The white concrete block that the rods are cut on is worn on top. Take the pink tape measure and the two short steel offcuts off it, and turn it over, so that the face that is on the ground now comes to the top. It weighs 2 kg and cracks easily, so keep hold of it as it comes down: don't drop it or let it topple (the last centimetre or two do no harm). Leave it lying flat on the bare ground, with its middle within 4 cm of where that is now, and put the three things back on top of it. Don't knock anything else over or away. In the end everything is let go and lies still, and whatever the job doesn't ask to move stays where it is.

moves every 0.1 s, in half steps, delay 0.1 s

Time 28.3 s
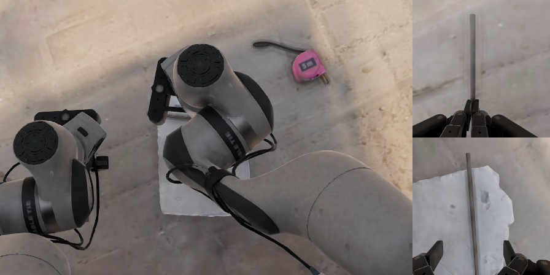C581 R499768303501600499515501599083e560641222 L434786277498600499600502505007e454635197

R490530499500492502500 L497530506
R492532501500494502500 L499526508
R494530501 L499522508
R494526501 L499522508
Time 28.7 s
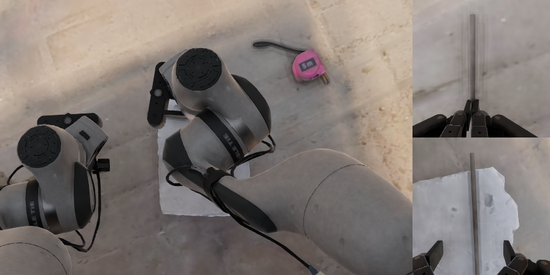C581 R498772303500600498514501599083e560643223 L433790277498600499600502505007e453638200

R496520501 L499516508
R495518503 L499516508
R495520503 L499516508
R495520503 L497516508
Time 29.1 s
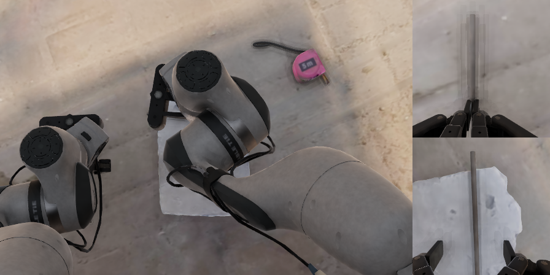C581 R498774303500600498513502599083e559644224 L433792277498600499600502505007e452639202

R497516504 L497512508
R497512504 L497506508
R497508504 L499502508
R497506504 L499500508
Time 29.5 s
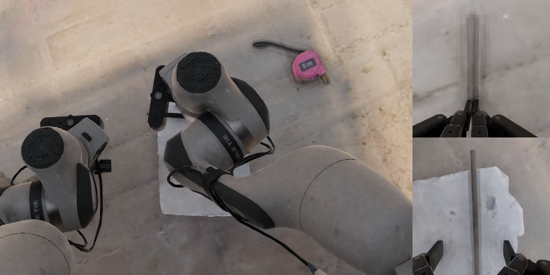C581 R498775303500600498513502599083e559644225 L433794277498600499600502505007e452640203

R497506504 L499500506
R497506504 L499500506
R498506502 L499500506
L499500506
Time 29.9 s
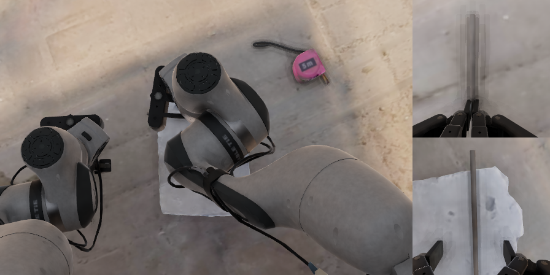C581 R498776303500600499512501599083e559644225 L433794277498600499600502505007e452640203

L499500506
L499500504
hold
hold
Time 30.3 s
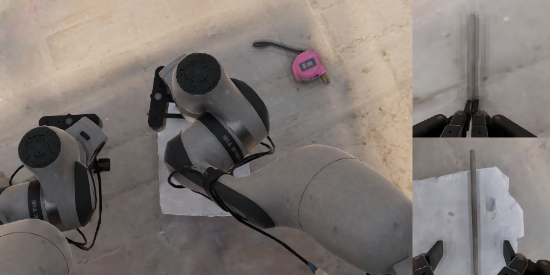C581 R498776303500600499512501599083e559645225 L433794278499600499600501504007e452640203

L504500501
L506500501
L506500501
L504500501
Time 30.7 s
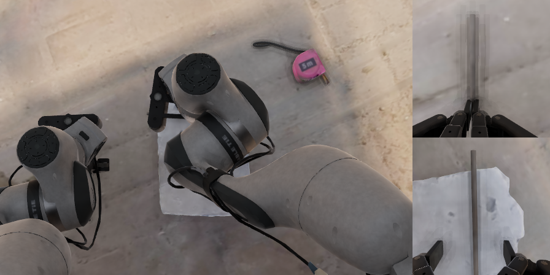C581 R498776303500600499512501599083e559645225 L433794278499600500600501504007e451640203

hold
hold
hold
hold
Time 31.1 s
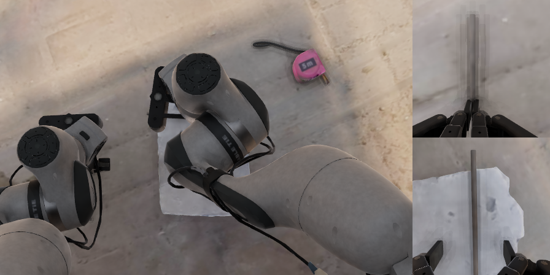C581 R498776303500600499512501599083e559645225 L433794278500600500600500504007e451640203

hold
hold
R500498502500500500460 L502498498500500500524
R500498502500500500460 L500498498500500500524
R500500502500500500460 L500498498500500500523
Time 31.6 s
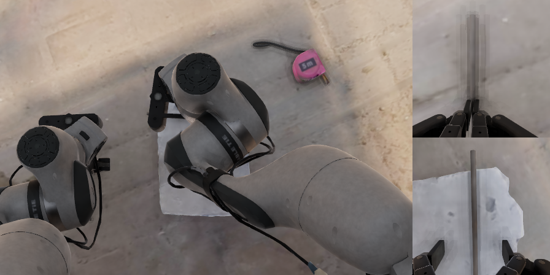C581 R498776303500600499512501599075e559645225 L433794278500600500600500504013e451640203

R500500500500500500460 L500498498500500500513
R500500500500500500460
R500500500500500500460
R500500500500500500460
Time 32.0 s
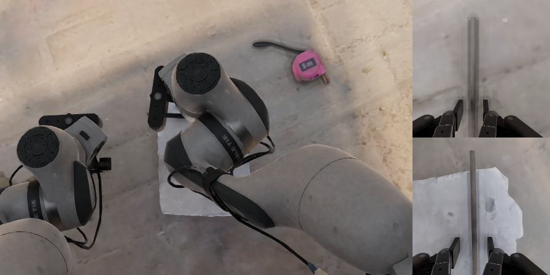C581 R498776304500600499512501599032e559645225 L433794278500600500600500504031e451640203

R499502496500500500468
R499502494498500500478
R499504492498500500487
R501504494498500500493
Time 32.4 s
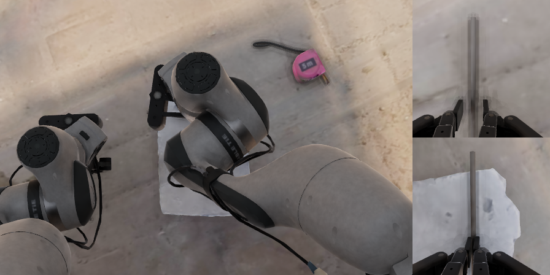C581 R498776304500600500511500599007e559645225 L433794278500600500600500504031e451640203

R501504494498500500493
R501504494498500500493
R501504494
R501504494
R501502494
R501502494
R501486494 L500482498
R501470494 L500466498
R507444493498508500493 L496426497
R511416491498516500493 L494388497
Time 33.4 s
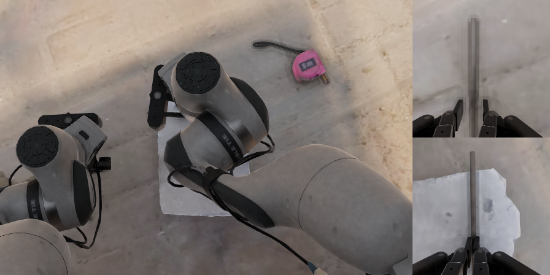C581 R498775304500600500511500599007e559644224 L433792278500600500600500504031e452638201

R522414487498524500493 L488374496
R530424484498532500493 L485370494
R539442481498536498493 L481380491
R539462479498530498493 L486416488
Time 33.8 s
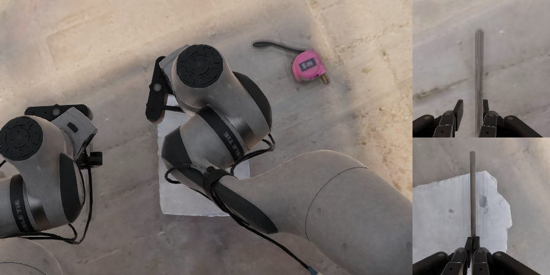C581 R499766304499600500521500598007e560641221 L431774279500600500600500504031e454632191

R544476476496532499493 L485424490
R546480474496536499493 L483424492498498500500
R550482473498540500493 L481416493
R544480476498534500493 L482428498
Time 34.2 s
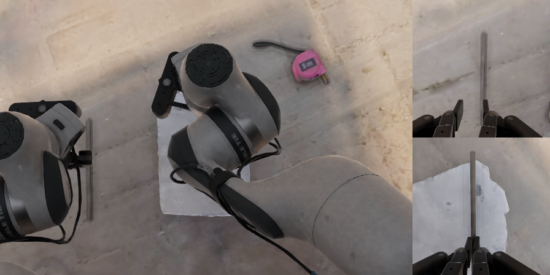C581 R503765303500600500532500595007e561639219 L429764278500600500600500504031e456629184

R542480475500534500493 L478422499
R541478477500536502493 L476418499
R545480478500540502493 L474410498
R539480481502534502493 L478426499
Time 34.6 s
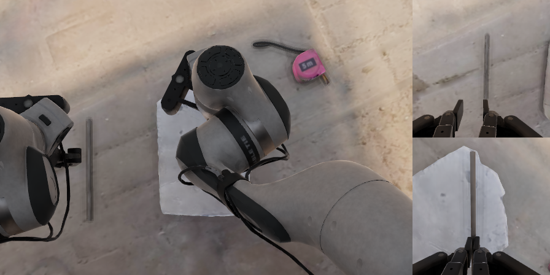C581 R508765302501600499545501589007e563637217 L427753277500600499600500504031e457627178

R541482481502536502493 L476422501
R543482480502540502493 L476420501
R545482480502542502493 L474416500
R553482479504548503493 L474422500
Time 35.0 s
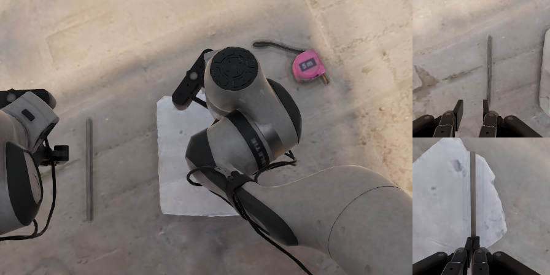C581 R513765300501600498559501580007e564636215 L423739277500600499600500504031e458625172

R560482476504554503493 L476430501
R566482475504560503493 L482454502
R569482471504562503493 L488476502
R571482471504564503493 L492492503
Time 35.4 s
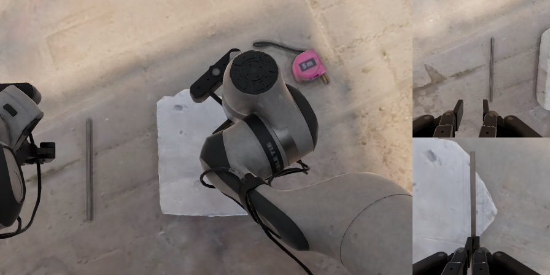C581 R521765298501600498577500564007e566633212 L421731277500600500600500504031e459624169

R569482471504564503493 L492500503
R569482471504564503493 L492500503
R567482471504564503493 L491500505
R567484471504562503493 L493500505
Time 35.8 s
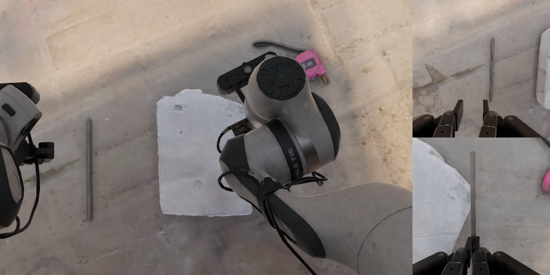C581 R531765296501600498592500539007e568631208 L421731276500600500600500504031e459624169

R567486471504562503493 L495500505
R565508471504554503493 L497500506
R562530472503548505493 L497502506
R552554473501534504493 L497502506
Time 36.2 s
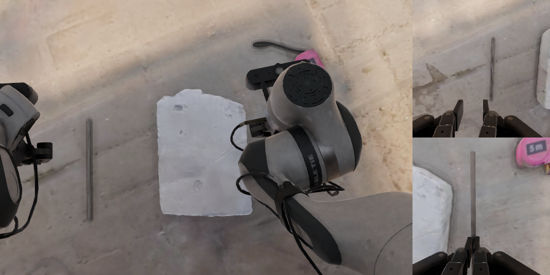C581 R540767294501600499599499516007e570630206 L421730276500600500600500504031e459624169

R544572476502524502493 L497502506
R535578483502516502493 L497502506
R524580489502512502493 L499502506
R519574493502510502493 L499502506
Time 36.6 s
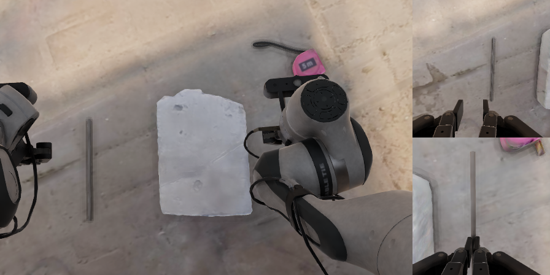C581 R545778291500600499600500509007e570632210 L420730276500600500600500505031e459624169

R517564496502508502493 L499504506
R514546498502508500493 L501504506
R512534500502506500493 L501504504
R510526501502506500493 L501502504
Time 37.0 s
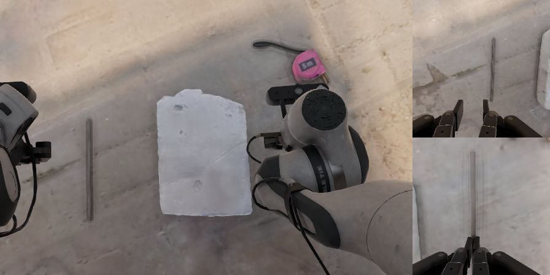C581 R546786290500600499600500508007e570635215 L420730277500600500600500505031e459624169

R508520503 L501502504
R508518503 L499502504
R507518505 L499502504
R507512505 L499502504
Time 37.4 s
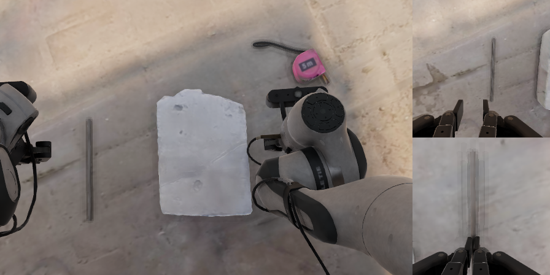C581 R546790290499600499600501508007e569637218 L420730277500600500600500505031e459624169

R507512505 L501502504
R505512507 L502502502
R505510507 L502504502
R505506507
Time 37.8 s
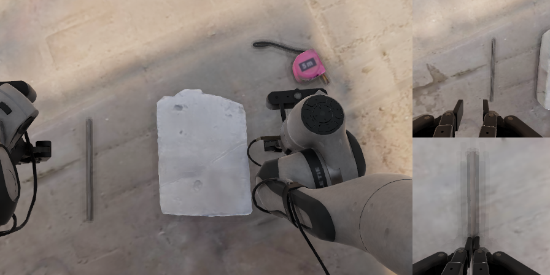C581 R547793289499600499600501508007e569638220 L420730277500600499600500504031e459624170

R505502509
R505498509
R505496509
R505496509
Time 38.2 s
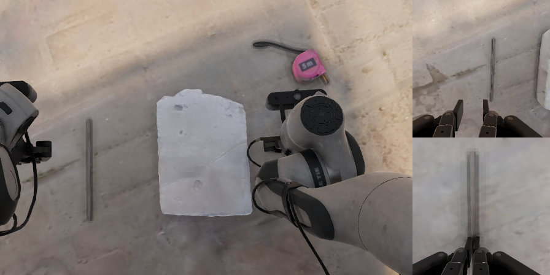C581 R547793289499600499600501508007e569638220 L421731277500600499600500504031e459624170

R505496509
R505496507
R505496507
R505496507
R505496507
R505496507
R505496507
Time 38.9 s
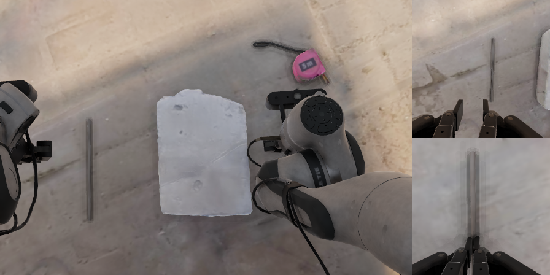C581 R547793290499600499600501507007e569638220 L421731277500600499600500504031e459625170

R505496505
R504498503
hold
hold
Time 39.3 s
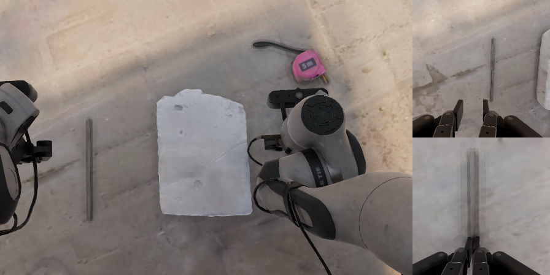C581 R547793290500600500600500506007e569638220 L421731277500600499600500504031e459625170

hold
R502498500500502500514
R500498500500500500510
R500498500500500500510
hold
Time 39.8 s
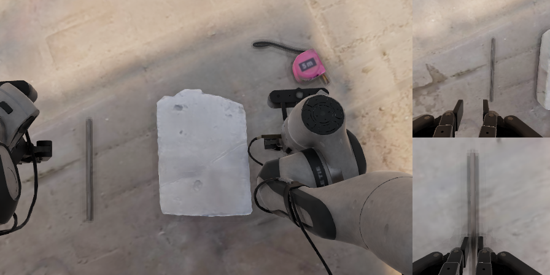C581 R547793290500600500600500506017e569638220 L421731277500600499600500504031e459625170

hold
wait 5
R498488498499500506500
R496476497499500510500
R491464495497500522500
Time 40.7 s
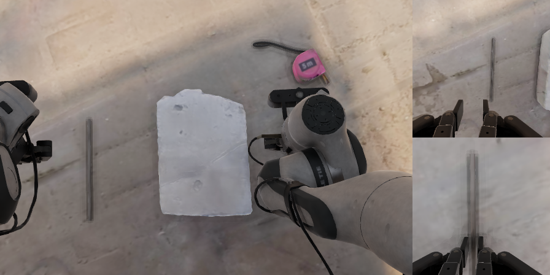C581 R547793291499600500600501505017e570638220 L421731277500600499600500505031e459625170

R485452490498498532500
R478456481496496542500
R476464472496496546500
R470474466495494550500
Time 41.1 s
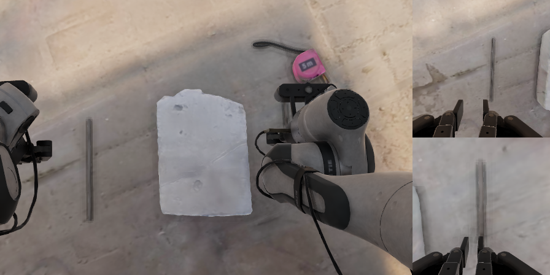C581 R544788292481598500598519503017e576637219 L421731277500600499600500505031e459625170

R467482463495494550500
R462484465497494552500
R458488468497494554500
R455492472496494556500
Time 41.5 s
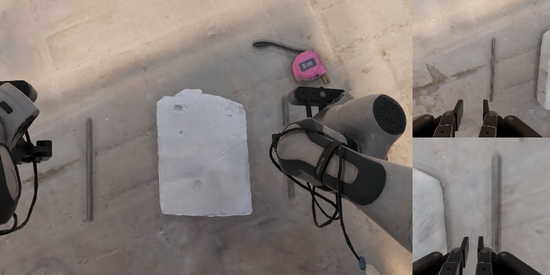C581 R540785288458591499590543503017e584636218 L421731277500600499600500505031e459625170

R455494474498494556500
R450498481499496552500
R447500489500496546500
R454500496501496535500
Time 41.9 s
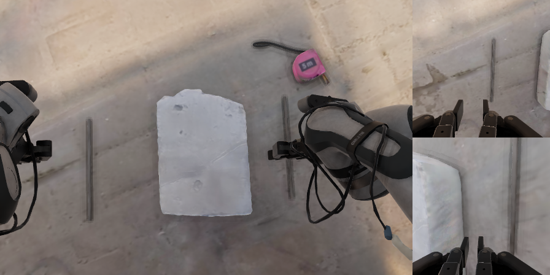C581 R536785284438578496578562503017e591638220 L420731277500600499600500505031e459625170

R456504500503498525500
R459504502503498519500
R462504501502498514500
R465504501502498512500
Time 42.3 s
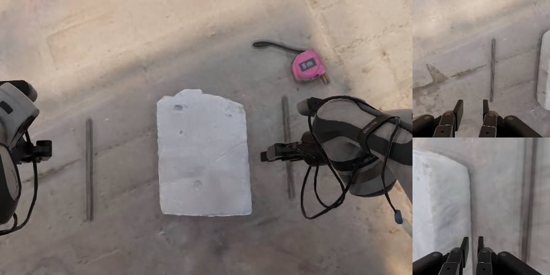C581 R532786284432573496573568503017e595641223 L420731277500600499600500505031e459625170

R471504502503500510500
R473506502503500510500
R473508502503500508500
R478508501503500506500
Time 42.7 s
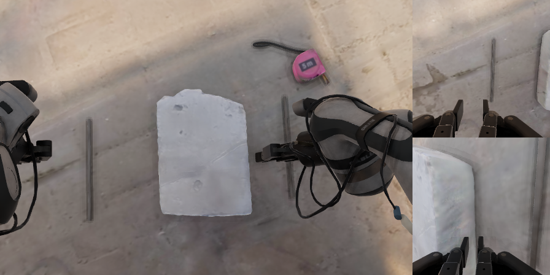C581 R530787284431572495572570503017e596643225 L420731277500600499600500505031e459625170

R482506502503500505500
R485504504
R487504504
R489504505
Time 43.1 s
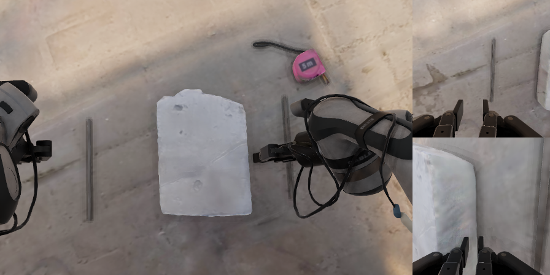C581 R529787284430571495571570503017e596643225 L420731277500600499600500505031e459625170

R490504503
R490504503
R490504503
R490504503
R490504503
R490504503
R492504501
R496504501
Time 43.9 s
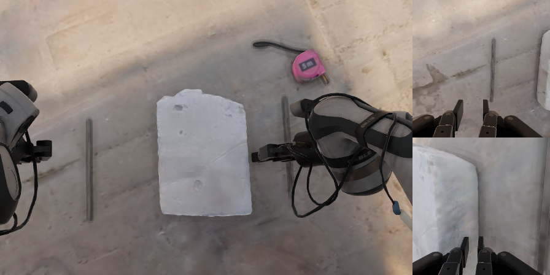C581 R528787284429570496570571504017e596643226 L420731277500600499600500505031e459625170

R498504502
hold
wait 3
R490504501500500500483 L500500500500498500540
R480504501500500500483 L500500500500498500540
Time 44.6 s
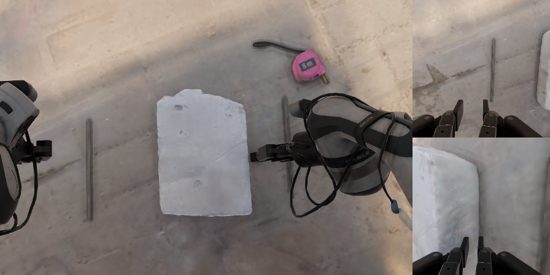C581 R527787284429570496570571504014e596644226 L420731277500600499600500505034e459625170

R478502501500500500486 L500500500500498500540
R480502499 L500500500500500500540
R484500500 L500500500500500500536
R486500500 L500500500500500500526
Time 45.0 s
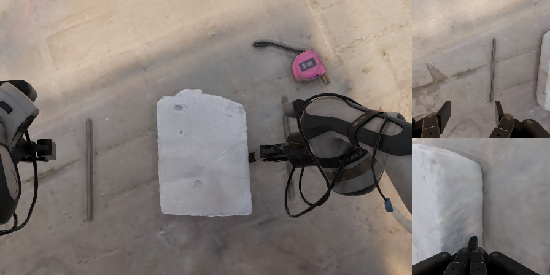C581 R525788284429570496570571504000e595644227 L420731277500600499600500505073e459625170

R484500500 L500500500500500500516
R480500499 L500500500500500500507
R476498499
R472498498
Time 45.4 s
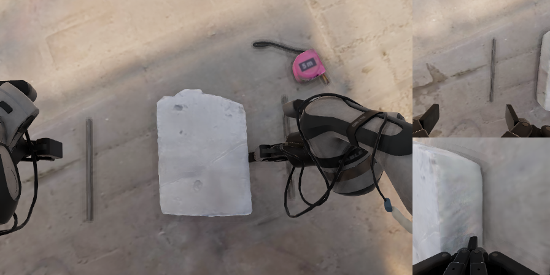C581 R525788284429571496570571504000e595644227 L420731277500600499600500505089e459625170

R468498498
R464498497
R462496497
R458492496
R454486496500498500500
R452480495
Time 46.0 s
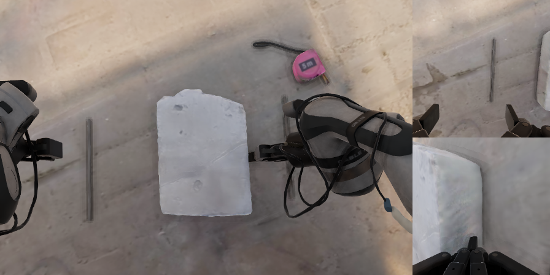C581 R525788284430571497571570504000e594644227 L420731277500600499600500505089e459625170

R450470495500498498500
R448460497499498496500
R446452497
R442442496496500497500
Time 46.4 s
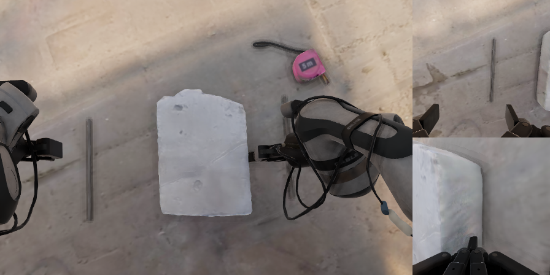C581 R525788284432574498573568506000e593643226 L420731277500600499600500505089e459625170

R440432496497500495500
R441424492495500493500
R441418490495498491500
R441416486496498487500
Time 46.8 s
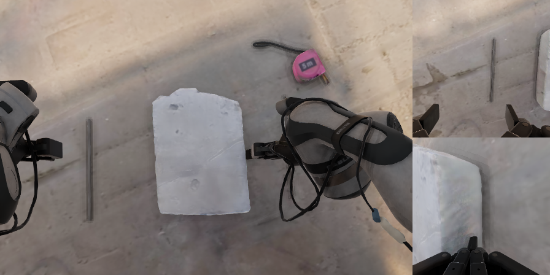C581 R523784286436577499576564505000e589640223 L420731277500600499600500505089e459625170

R442416482496496485500
R440418480494496483500
R439420477494498483500
R437424477495498481500
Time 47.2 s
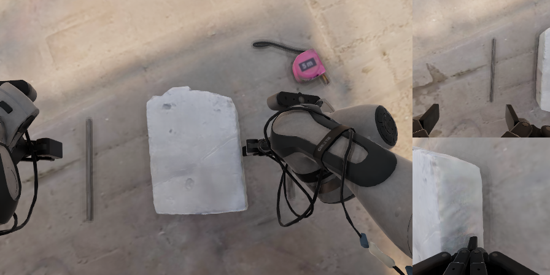C581 R520777286443582499582557506000e583635216 L420731277500600499600500505089e459625170

R437428477495498481500
R435430477495498481500
R433434477495500481500
R431436476495500481500
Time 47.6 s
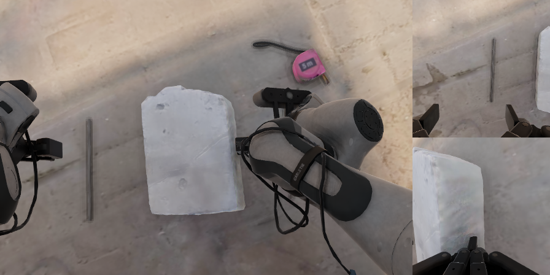C581 R517770286452588500587548507000e577631209 L420731277500600499600500505089e459625170

R429438476495500479500
R427440476493500479500
R425442475493500479500
R423446475493500479500
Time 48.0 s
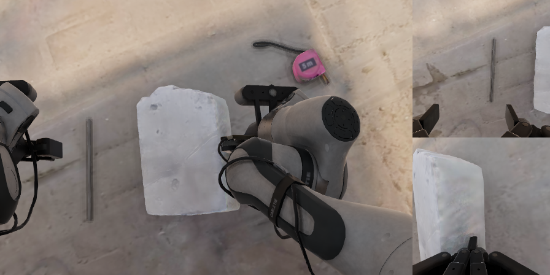C581 R513764286461592501592539507000e573629203 L420731277500600499600500505089e459625170

R422452477493502479500
R424458477493502479500
R426464478491502479500
R428470478491502479500
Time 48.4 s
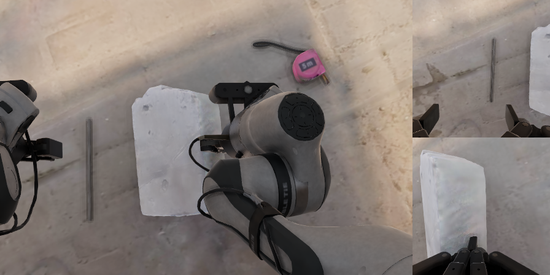C581 R504755285472596502596527508000e570627199 L420731277500600499600500505089e459625170

R432478481491504481500
R438484481492504483500
R446492482492504485500
R454496484490504484500
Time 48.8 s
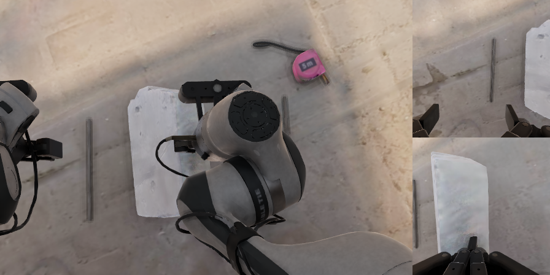C581 R494750284479598503598521508000e568628198 L420731277500600499600500505089e459625170

R462502485490504484500
R465504487490504483500
R469506490492504483500
R471508490493504481500
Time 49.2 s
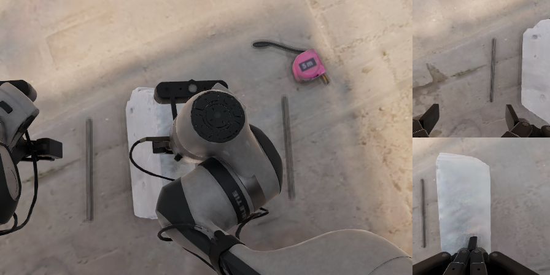C581 R486747283483599503598517508000e567629201 L420731277500600499600500505089e459625170

R473510490493504481500
R473510490493504481500
R475512492492504483500
R477514493492506483500
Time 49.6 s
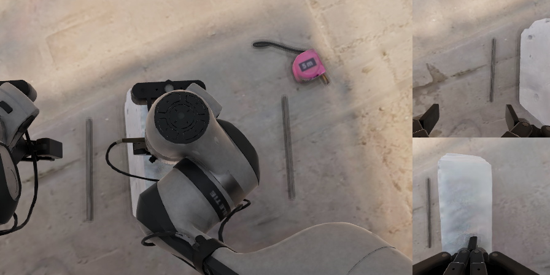C581 R480745282486599503599513509000e565630204 L420731277500600499600500505089e459625170

R481514493492506485500
R485516494494506485500
R490516497494506483500
R498516500496504483500
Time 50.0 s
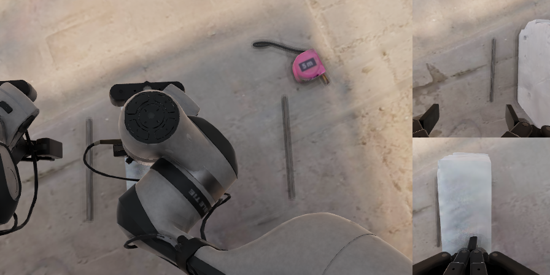C581 R471745281487599501599512508000e562633208 L420731277500600499600500505089e459625170

R502516502496504483500
R501518506496506485500
R499518506496506485500
R494520503496506485500
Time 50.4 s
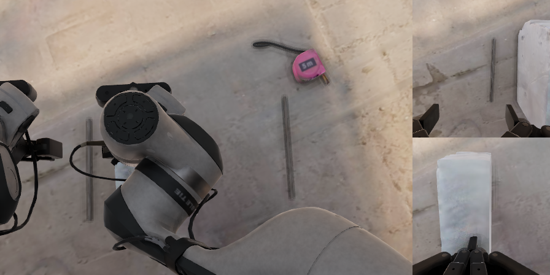C581 R468745280490599501599510509000e560634210 L420731277500600499600500505089e459625170

R488522502498506488500
R484522502497506490500
R495502503497506490500 L522500503
R507484505497506492500 L544500506
